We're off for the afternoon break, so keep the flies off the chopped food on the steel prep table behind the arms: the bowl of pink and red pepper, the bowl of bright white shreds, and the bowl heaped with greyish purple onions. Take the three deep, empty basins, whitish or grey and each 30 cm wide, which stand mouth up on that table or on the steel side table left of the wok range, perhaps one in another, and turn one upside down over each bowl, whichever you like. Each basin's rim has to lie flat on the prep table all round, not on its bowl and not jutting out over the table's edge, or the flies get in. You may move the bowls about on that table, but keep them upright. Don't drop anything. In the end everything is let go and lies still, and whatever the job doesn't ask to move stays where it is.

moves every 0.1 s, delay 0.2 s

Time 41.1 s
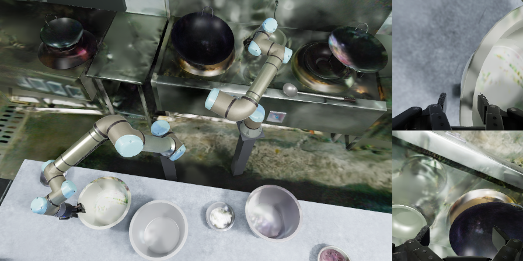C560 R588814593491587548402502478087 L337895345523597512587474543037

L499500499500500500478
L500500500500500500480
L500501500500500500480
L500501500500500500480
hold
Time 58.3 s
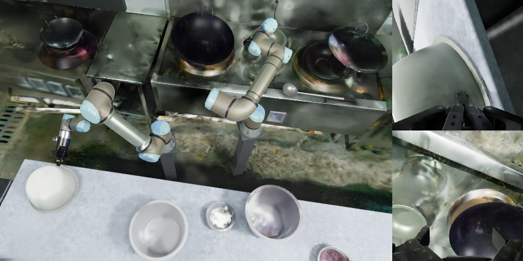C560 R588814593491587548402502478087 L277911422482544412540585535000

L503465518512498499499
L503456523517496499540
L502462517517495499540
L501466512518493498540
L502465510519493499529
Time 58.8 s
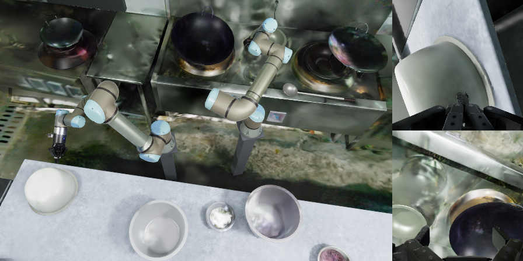C560 R588814593491587548402502478087 L278898428489562422539575553020

L501467509520492499517
L501468509520492499500
L501469508519492499500
L501469508519492500500
L501469508519492500500
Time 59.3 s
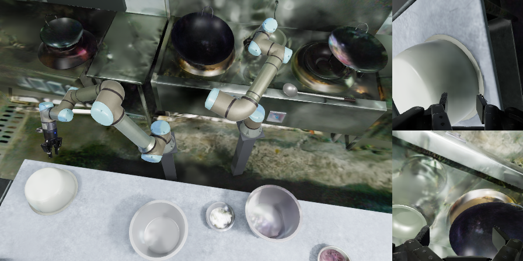C560 R588814593491587548402502478087 L279884432498583444532554578043

L501469508519492501500
L501468509519492501500
L501468508520492501500
L500478506513495501500
L500489502506498501500
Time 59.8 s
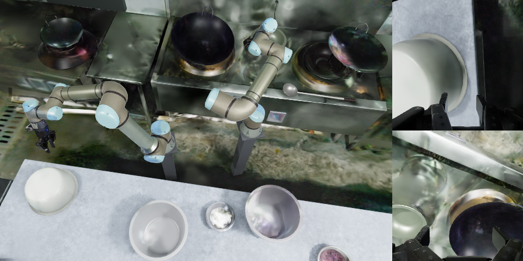C560 R588814593491587548402502478087 L279872435503595469521530593043

L500498500
L501498500
L501498500
L501498500
hold
hold
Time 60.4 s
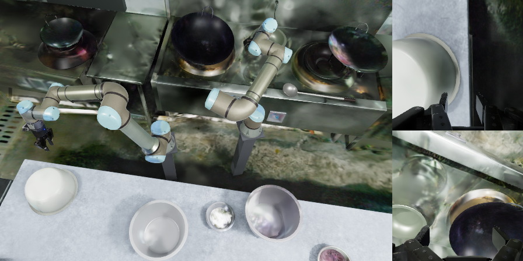C560 R588814593491587548402502478087 L279870436503596474519525595043

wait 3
R505502500499501500500
R519507499497505499500
R541516496493510499500
R562524490489516498500
R580531481485520499500
R592536469482524499500
R600539454480527501500
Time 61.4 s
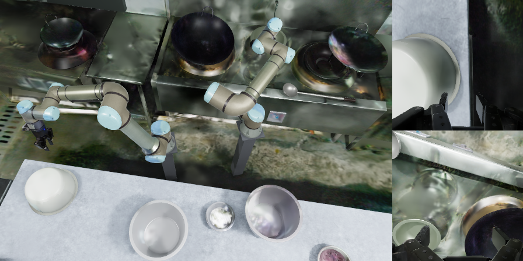C560 R608821590500592538400502495087 L279869436503596474520525595043

R602540437478529502500
R598541420476530504500
R590540404475530506500
R577537392475530508500
R562534382476529511500
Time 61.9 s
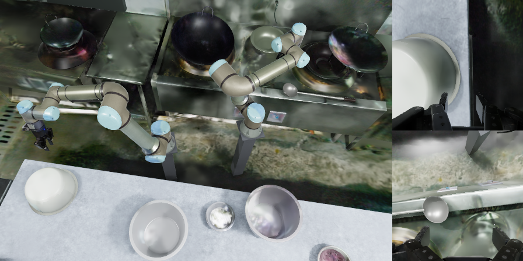C560 R653839561506600501408505538087 L279869436503596474520525595043

R545530378478528513500
R529525378480526514500
R513521383482524515500
R501517392484521516500
R492513404487519515500
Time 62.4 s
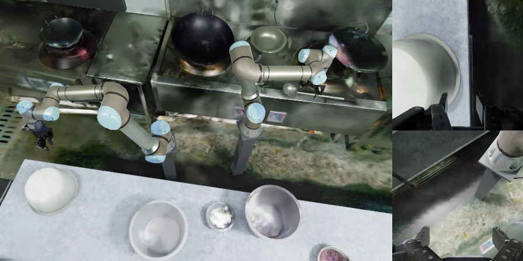C560 R674852507481593469431509572087 L279869436503596474520525595043

R487510418490516513500
R485507434492513511500
R486505452495509509500
R490503472497505506500
R495501488499502503500
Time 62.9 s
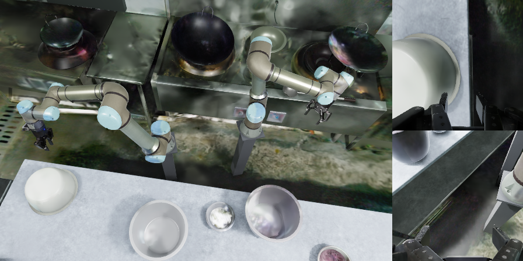C560 R669857471455581463448510585087 L279869436503596474520525595043

R499500497
hold
hold
hold
R505501495500501499500
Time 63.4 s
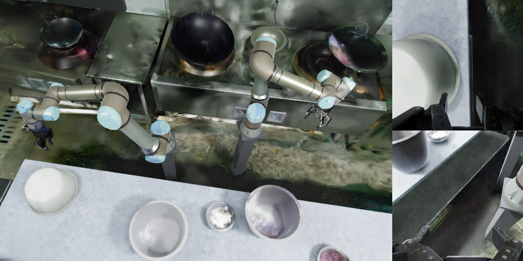C560 R668857468452579463449509586087 L279869436503596474520525595043

R519503482500504496500
R538506461499508492500
R555510437498512488500
R565515412497514485500
R569521387496516483500
R564527364495518482500
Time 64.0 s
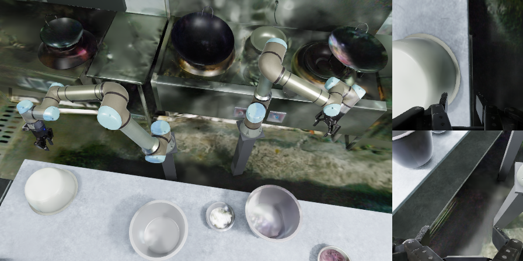C560 R686860448459585467463517591087 L279869436503596474520525595043

R537520407496512488500
R527523396495513488500
R518529373492514486500
R515525387493512488500
R500527389493511489500
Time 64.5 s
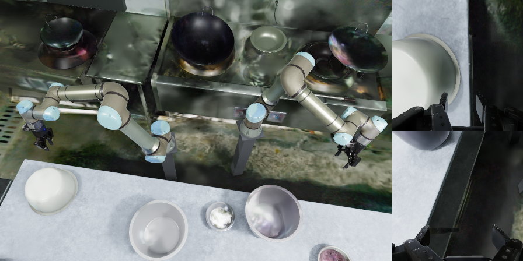C560 R707871394472590468491531595087 L279869436503596474520525595043

R487531376491512488500
R486528390492511490500
R476528402492510492500
R468528404492510492500
R454535382489512490500
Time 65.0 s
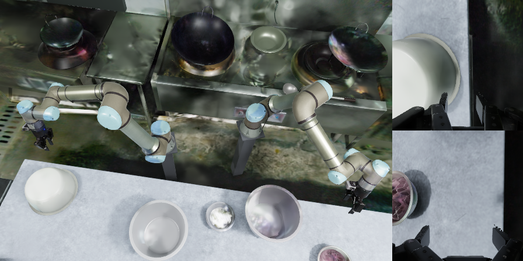C560 R702885341481590460515543589087 L279869436503596474520525595043

R459528414491509493500
R472518448494505496500
R488508478498502499500
R498502495
hold
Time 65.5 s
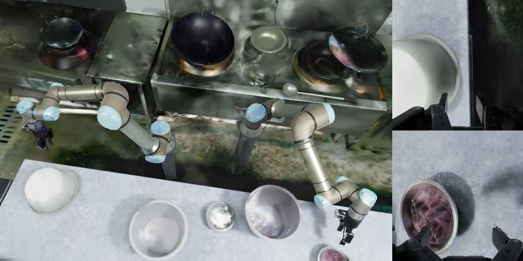C560 R689894310484587453528550582087 L279869436503596474520525595043

hold
hold
hold
R500506497500500500460
R499511494500500500460
R498514491500500499460
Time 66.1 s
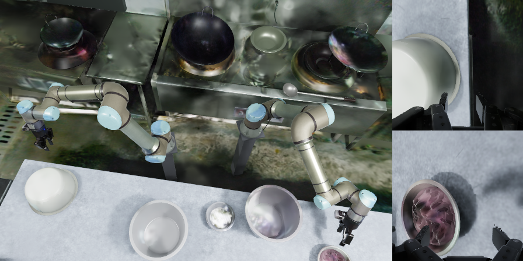C560 R689895310484587453528550582087 L279869436503596474520525595043

R498513491500500499471
R498509493500500500486
R499508494
R498508494
R498510493
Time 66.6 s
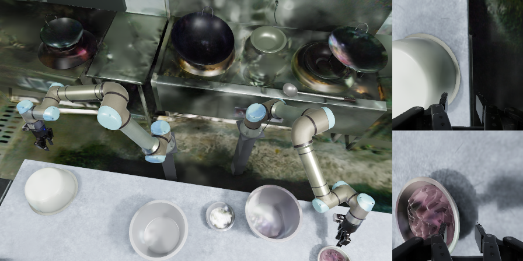C560 R689900307484587453528550582043 L279869436503596474520525595043

R497509493
R498508494
R498507495
R499505495
R499505496
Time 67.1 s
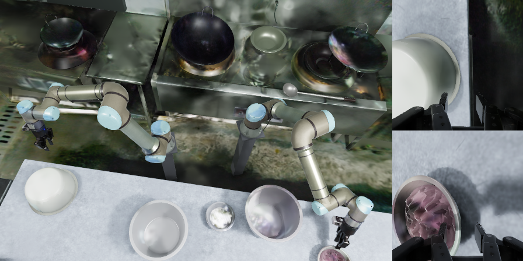C560 R689904305483587453528550582043 L279869436503596474520525595043

R499505496
R499505496
R498504496
R499504496
R498504497
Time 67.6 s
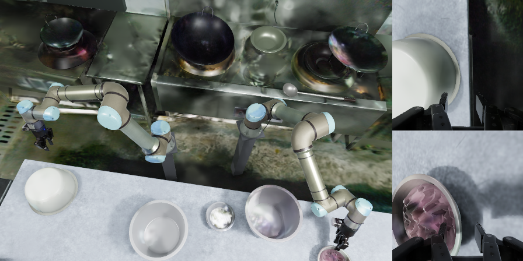C560 R689906303484587453528550582043 L279869436503596474520525595043

R499504497
R499503498
R499503498
R499502497
R499502497
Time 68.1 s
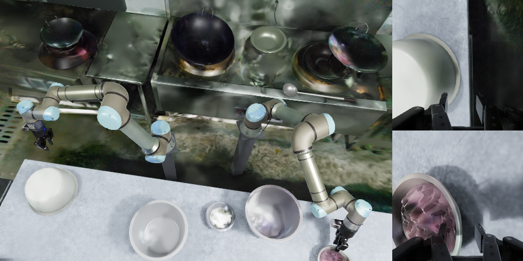C560 R688908302483587453528550582043 L279869436503596474520525595043

R499503498
R499503498
R499502498
R499502498
R499502498
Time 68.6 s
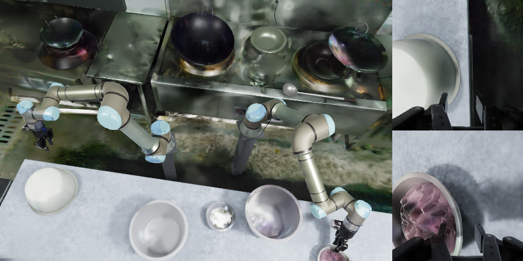C560 R688909302484587453528550582043 L279869436503596474520525595043

R499503497
R499503497
R499502498
hold
hold
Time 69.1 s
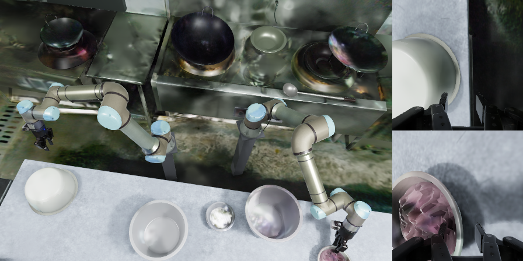C560 R688910301483587453528550582043 L279869436503596474520525595043

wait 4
R499500500500500499460
R499500500500500499460
R499500500500500500460
R501497500499500500473
R501498500500500500487
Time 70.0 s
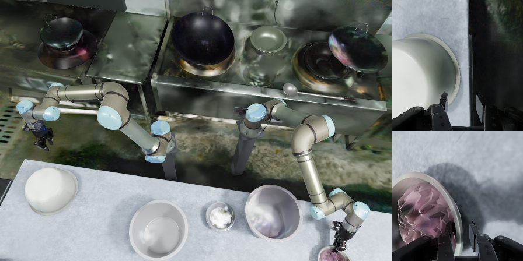C560 R688910301484587453528550582013 L279869436503596474520525595043

R501499500500500500488
R501499500500500500488
hold
hold
hold
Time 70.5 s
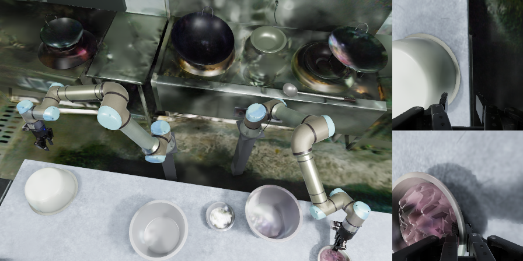C560 R688910301484587453528550582012 L279869436503596474520525595043

hold
R499486500
R498473499
R498463499
R498464498
R498478499
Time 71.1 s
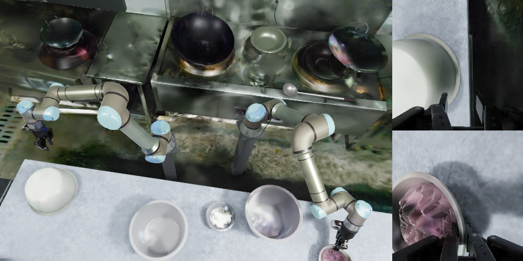C560 R688903301484587453528550582012 L279869436503596474520525595043

R499489499
hold
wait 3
R502500505
R508502522500498500490
R517505545500495500490
